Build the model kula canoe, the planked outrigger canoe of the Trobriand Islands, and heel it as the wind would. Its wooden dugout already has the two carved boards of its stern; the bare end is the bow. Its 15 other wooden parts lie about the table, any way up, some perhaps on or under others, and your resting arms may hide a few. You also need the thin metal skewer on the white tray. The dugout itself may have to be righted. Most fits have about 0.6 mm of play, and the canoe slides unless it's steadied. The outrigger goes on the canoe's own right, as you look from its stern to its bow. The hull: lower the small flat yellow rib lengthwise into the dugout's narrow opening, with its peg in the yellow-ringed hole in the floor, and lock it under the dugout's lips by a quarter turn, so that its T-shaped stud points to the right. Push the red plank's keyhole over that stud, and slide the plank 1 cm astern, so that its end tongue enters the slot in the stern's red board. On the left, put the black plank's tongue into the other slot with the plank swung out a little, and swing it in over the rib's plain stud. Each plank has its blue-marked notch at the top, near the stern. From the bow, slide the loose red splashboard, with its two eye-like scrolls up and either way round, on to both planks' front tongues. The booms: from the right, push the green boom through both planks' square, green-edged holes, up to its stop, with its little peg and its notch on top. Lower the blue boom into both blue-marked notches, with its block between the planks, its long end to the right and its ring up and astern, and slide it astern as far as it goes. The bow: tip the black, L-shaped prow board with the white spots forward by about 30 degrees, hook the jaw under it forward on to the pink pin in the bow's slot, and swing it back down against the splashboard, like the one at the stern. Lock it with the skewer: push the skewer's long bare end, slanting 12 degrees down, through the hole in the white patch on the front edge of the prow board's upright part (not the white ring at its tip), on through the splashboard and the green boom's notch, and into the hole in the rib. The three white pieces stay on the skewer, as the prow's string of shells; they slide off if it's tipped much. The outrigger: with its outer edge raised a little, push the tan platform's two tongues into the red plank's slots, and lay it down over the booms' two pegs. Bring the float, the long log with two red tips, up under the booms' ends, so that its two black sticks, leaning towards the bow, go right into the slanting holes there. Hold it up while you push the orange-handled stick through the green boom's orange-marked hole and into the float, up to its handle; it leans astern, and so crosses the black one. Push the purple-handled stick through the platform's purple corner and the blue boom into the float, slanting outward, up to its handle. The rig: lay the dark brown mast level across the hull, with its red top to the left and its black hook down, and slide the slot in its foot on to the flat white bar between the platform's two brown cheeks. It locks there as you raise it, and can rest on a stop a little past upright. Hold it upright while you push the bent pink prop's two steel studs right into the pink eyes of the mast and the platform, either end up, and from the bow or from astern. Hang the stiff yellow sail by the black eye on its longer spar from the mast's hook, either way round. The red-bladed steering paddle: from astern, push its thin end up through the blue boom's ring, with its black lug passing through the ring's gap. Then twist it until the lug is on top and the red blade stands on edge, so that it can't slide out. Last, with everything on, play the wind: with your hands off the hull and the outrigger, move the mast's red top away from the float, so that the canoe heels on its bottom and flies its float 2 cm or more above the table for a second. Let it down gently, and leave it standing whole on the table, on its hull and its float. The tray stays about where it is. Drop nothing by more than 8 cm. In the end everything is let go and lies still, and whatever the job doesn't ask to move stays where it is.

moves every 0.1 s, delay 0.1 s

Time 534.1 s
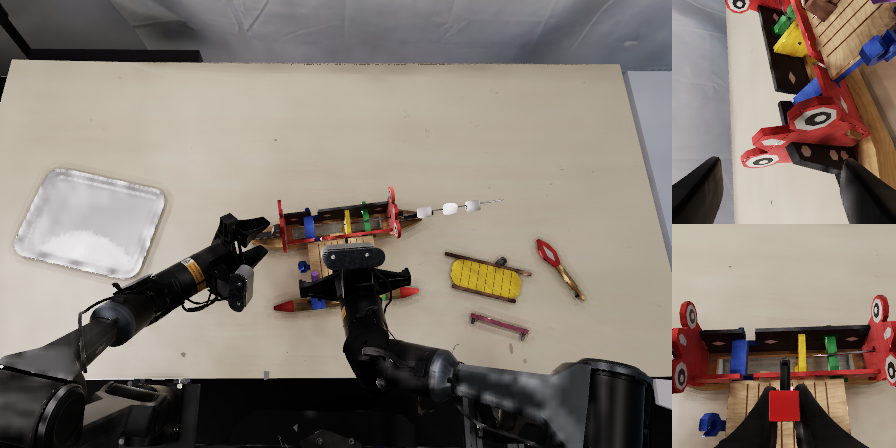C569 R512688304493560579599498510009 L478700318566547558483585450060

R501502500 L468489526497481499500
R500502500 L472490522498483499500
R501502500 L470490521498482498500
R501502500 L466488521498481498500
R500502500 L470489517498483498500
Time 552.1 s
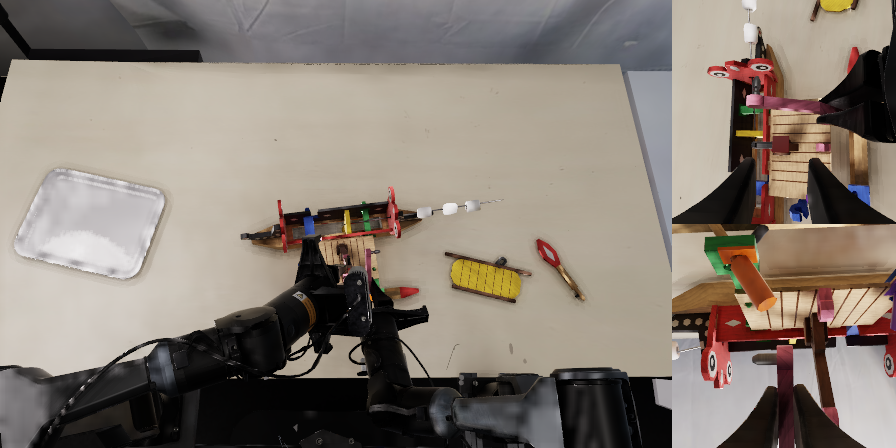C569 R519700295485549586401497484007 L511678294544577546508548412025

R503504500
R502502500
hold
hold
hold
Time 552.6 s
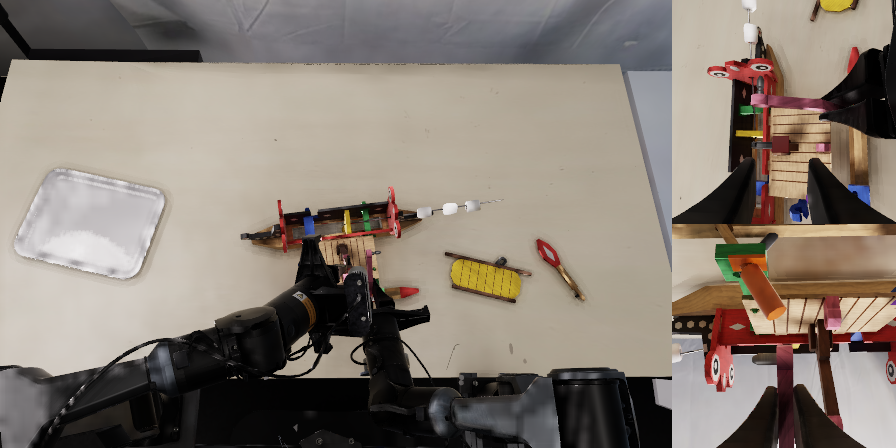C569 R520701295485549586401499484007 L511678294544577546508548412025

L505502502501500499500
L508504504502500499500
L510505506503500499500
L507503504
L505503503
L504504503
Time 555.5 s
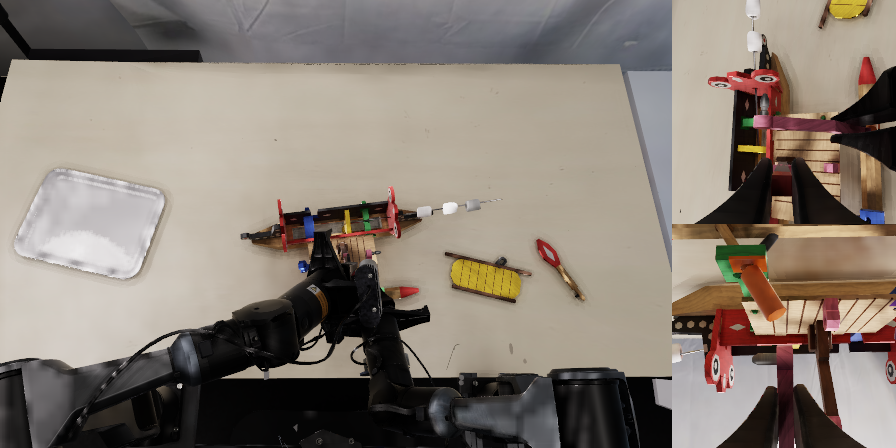C569 R520701295485549586401499484007 L515681299546576546509548413008

L498492516485501499493
L498493516485502500493
L498494516485502500493
L499497509490503500493
L499497508490503500493
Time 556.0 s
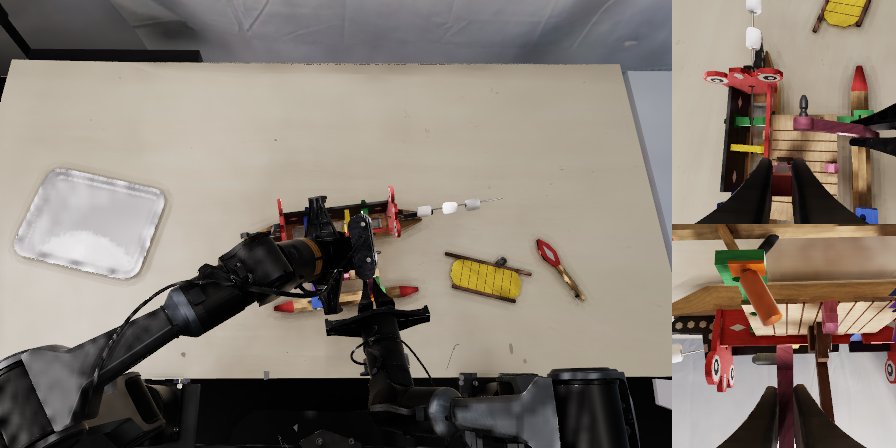C569 R520701295485549586401499484007 L515678306548582531512529405008

L499497508490503500493
L499497509490502500493
L499499505493502500493
L499499504494502500493
L499499505494502500493
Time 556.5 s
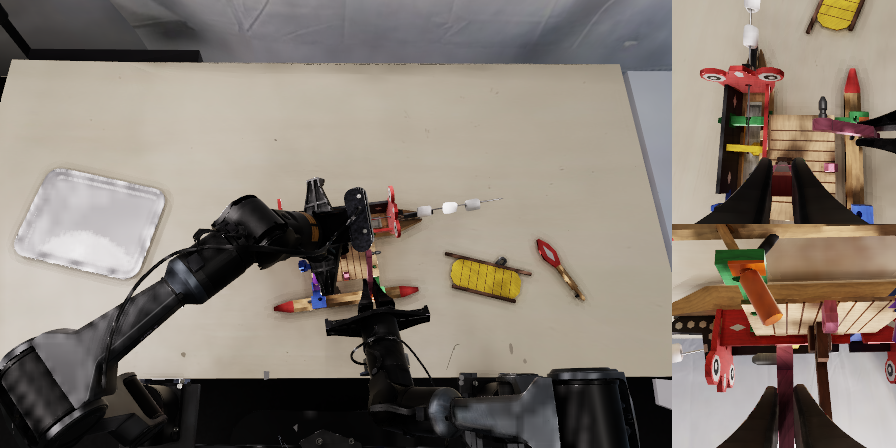C569 R520701295485549586401499484007 L514677310549585521511517402008

L500499506493503500493
L500499506492503500493
L500499505493503500493
L500499502496502500493
L500500500498502500493
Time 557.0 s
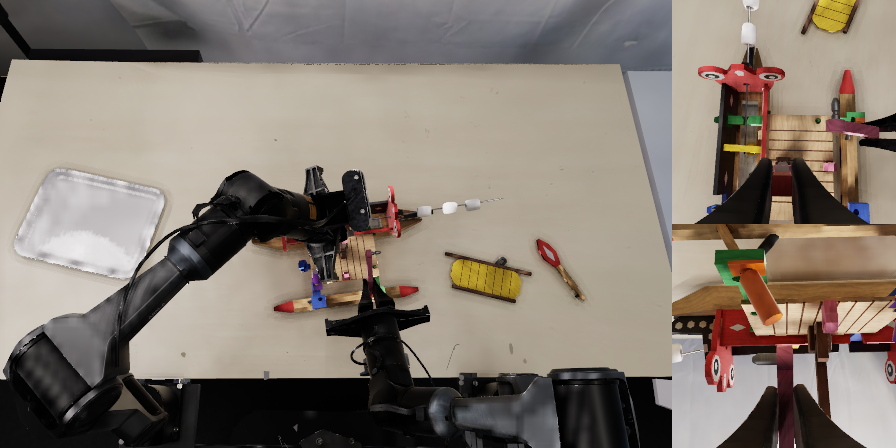C569 R520701295485549586401499484007 L514677313550586513511509401008

hold
hold
hold
hold
hold
hold
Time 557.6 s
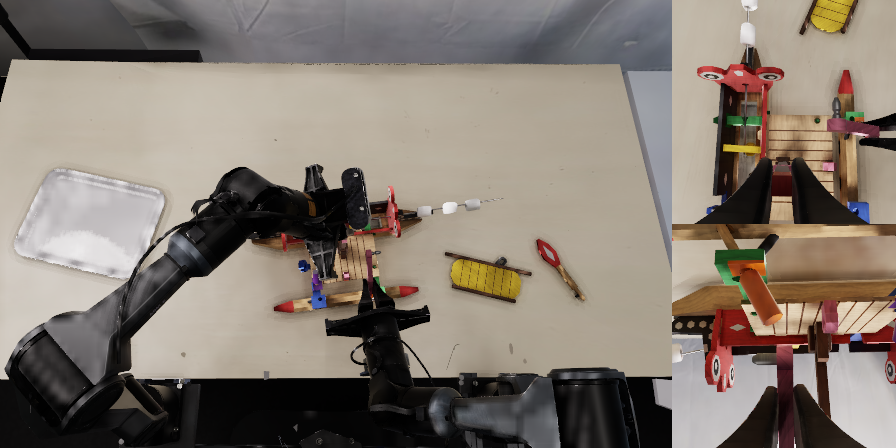C569 R520701295485549586401499484007 L514677313550586512510508401008

hold
hold
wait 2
R488501503
R477503506500501499493
R468503508
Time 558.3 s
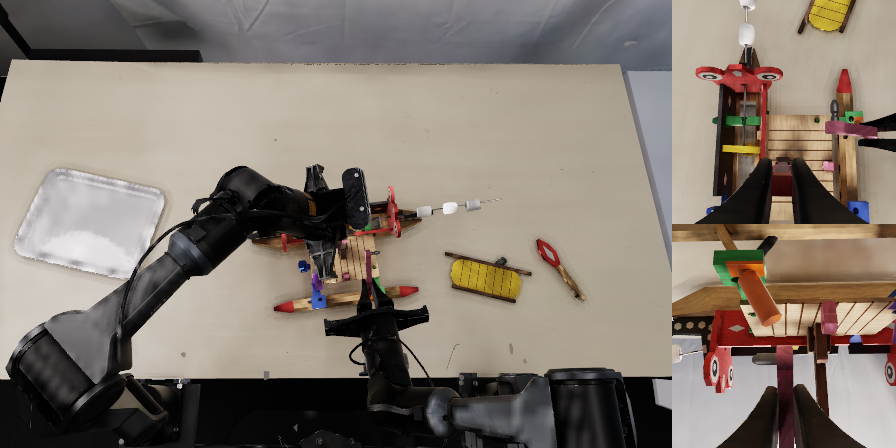C569 R519701295486549586401500484007 L514677313550586512509508401008

R469502509
R477501507
R481501506
R483501505
R484501505
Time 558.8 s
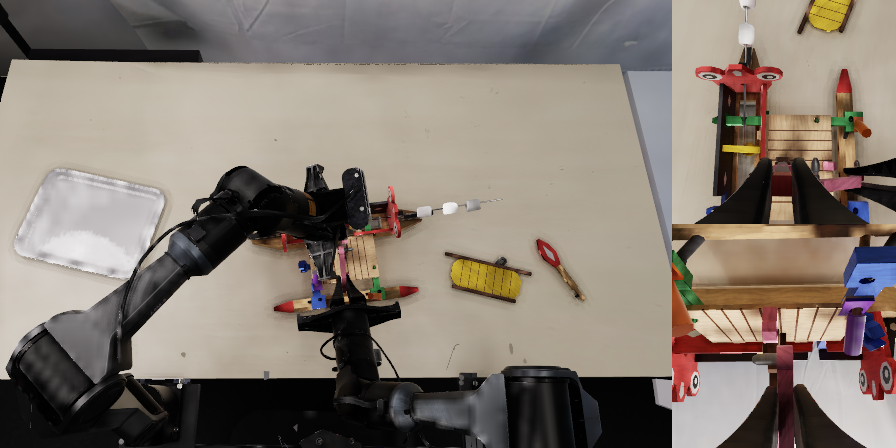C569 R508703297486550586401500484007 L514677313550586511509508401009

R487501505
R491500504
R494502505
R495503505
R496505506
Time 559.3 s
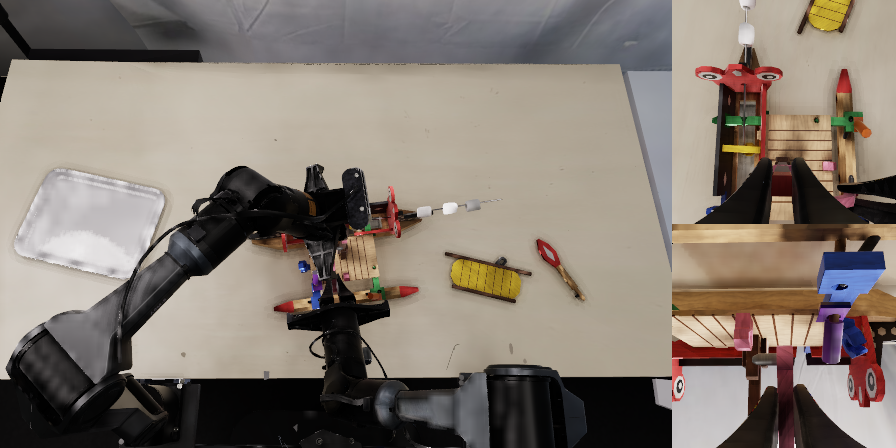C569 R505705298487550586401501484007 L514677313550586511509508401009

R495505506
R496503505
R496501504
R497499503
R497498503
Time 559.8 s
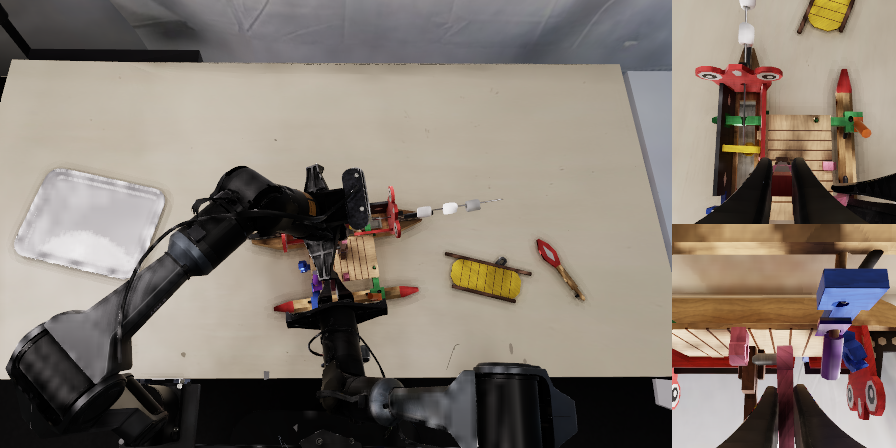C569 R504707299487550586401501484007 L514677313550586511509508401009

R498498503
R498498503
R498498502
R499499501
hold
hold
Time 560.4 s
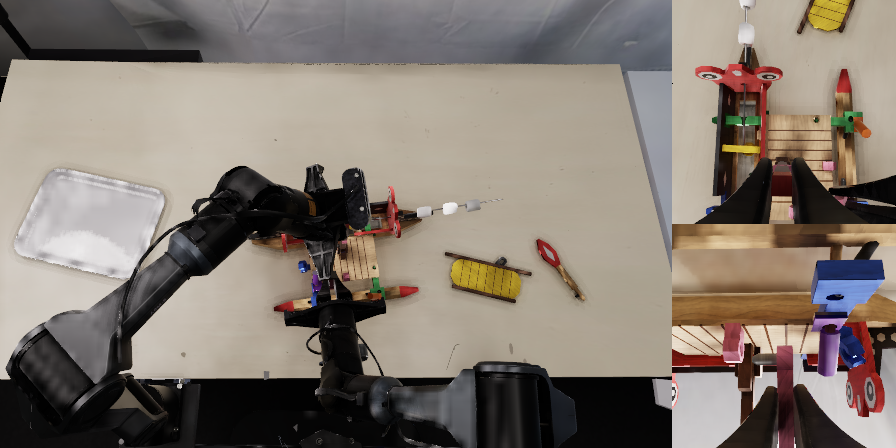C569 R504706299487549586401500484007 L514677313550586511509508401009

hold
L500499501499500500493
L500499502
L500499503498500500493
L500499503497500499493
L499499503
hold
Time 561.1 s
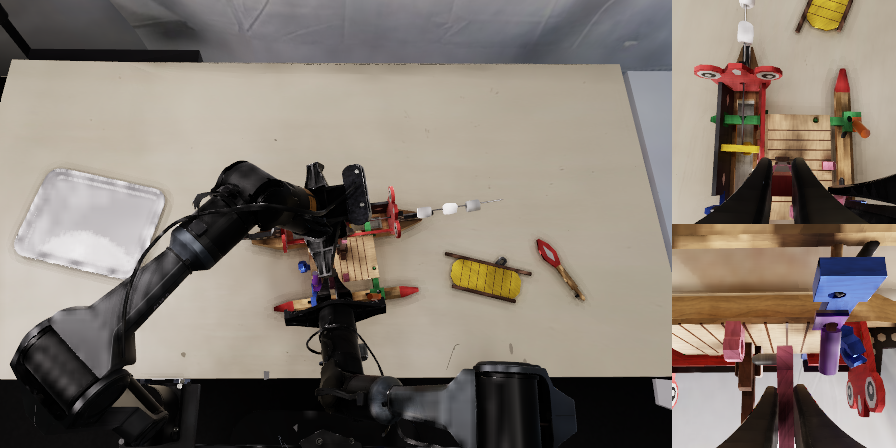C569 R504706299487549586401500484007 L514677313550586509509505401009

hold
hold
hold
R500502503
R500503506499501499493
R500503506
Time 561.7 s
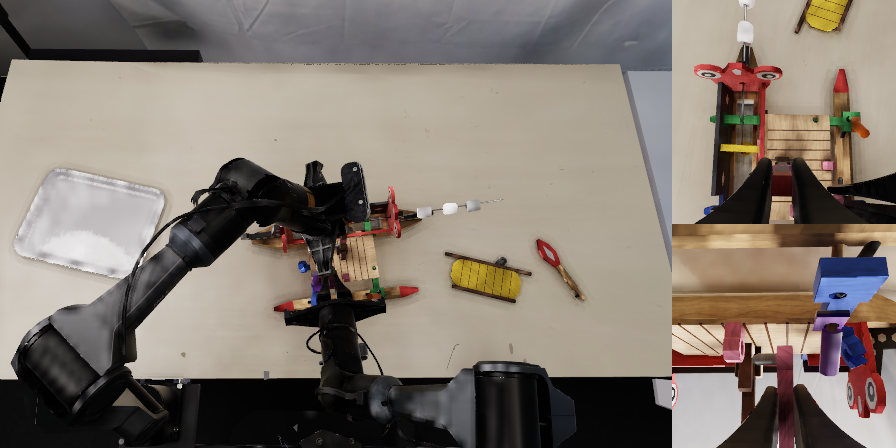C569 R504707300487550586401500485007 L514677313550586508509504401009

R500503507
R500503507
R499503506
R499502504
R499501502
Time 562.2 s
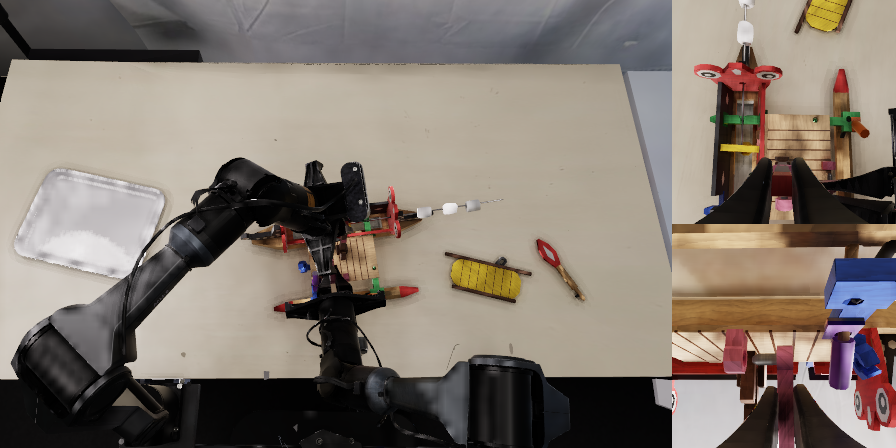C569 R504708303488550586401501485007 L514677313550586508509504401009

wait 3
R501500500500501500493
R502500500
R503500500
R504499500
R505500500
R506500500
R507500501
R508499501
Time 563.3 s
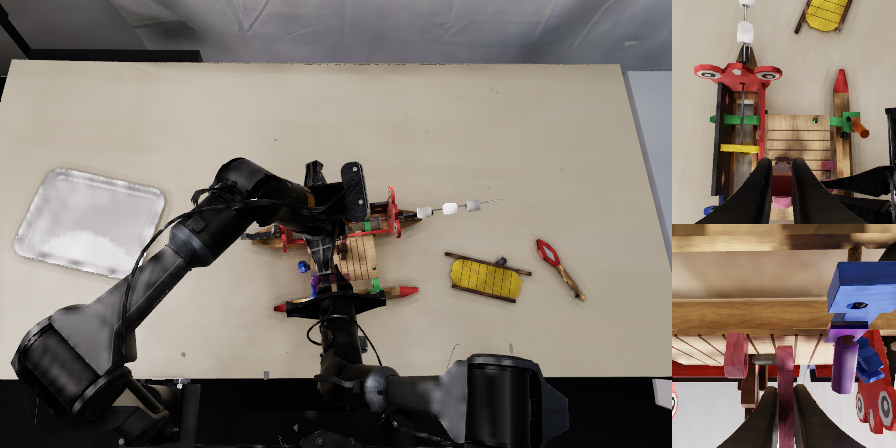C569 R504709303488550586401501486007 L514677313550586508509504401009

R508499501
R508499500
R508499500
R508499500
R507499500
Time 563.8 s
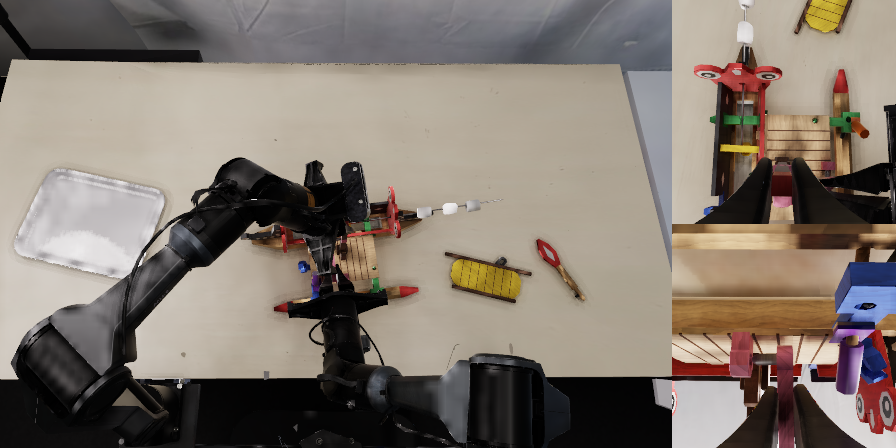C569 R505709303487550586401502484007 L514677313550586508509504401009

R507499500
R507499501
R507499501
R505500500
R504501500
R503501500
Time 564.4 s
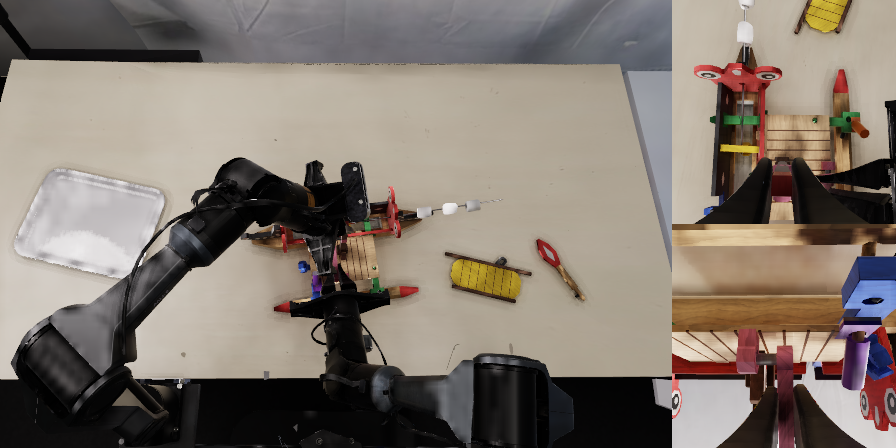C569 R506708303487550586401501485007 L514677313550586508509504401009

R503501500
R502501500
R502501500
R502501500
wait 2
R503500500
R504501501
R505501501500501499493
R505501501
R506501501
